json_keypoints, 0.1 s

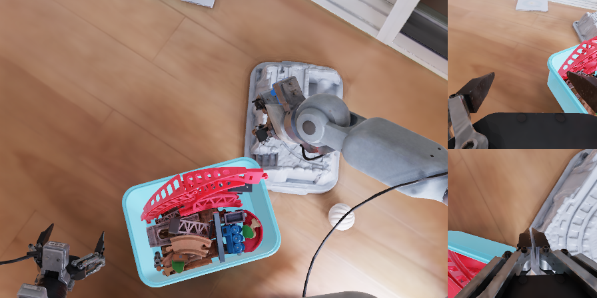R 470 -67 125, 22 33 -92, 36 -90 -24, 5. L 294 320 226, 77 -24 -59, -29 -96 2, 101. Camera 117 53 1445, 24 -3 -97, -14 -99 0
{"right": {"points": [443.2, -106.6, 234.9, 465.1, -55.8, 127.6, 473.9, -78.2, 121.7]}, "left": {"points": [201.6, 349.2, 296.4, 277.0, 261.9, 227.3, 311.8, 378.2, 225.0]}}

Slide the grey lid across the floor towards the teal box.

{"right": {"points": [447.6, -103.8, 231.2, 467.8, -53.3, 123.6, 476.4, -74.9, 117.7]}}
